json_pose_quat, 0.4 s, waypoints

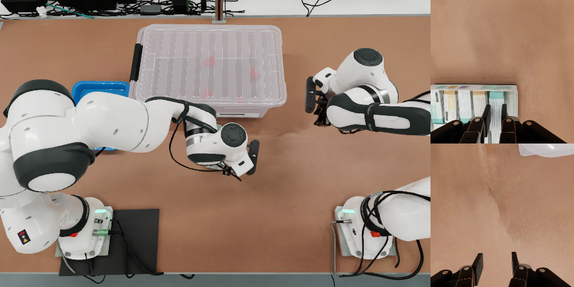R 347 -359 152, 0 0 -100, 99 -13 0, 42. L 202 -22 49, 6 0 -100, -98 19 -6, 18. Camera -82 21 1040, 35 1 -94, 0 -100 -1
{"right": {"position": [0.347, -0.359, 0.152], "rotation": [0.002, -0.752, -0.659, -0.001], "gripper": 0.042}, "left": {"position": [0.202, -0.022, 0.049], "rotation": [0.023, -0.636, 0.771, -0.022], "gripper": 0.018}}

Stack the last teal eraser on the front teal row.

{"left": {"position": [0.204, -0.022, 0.041], "rotation": [0.020, -0.633, 0.774, -0.025], "gripper": 0.000}}
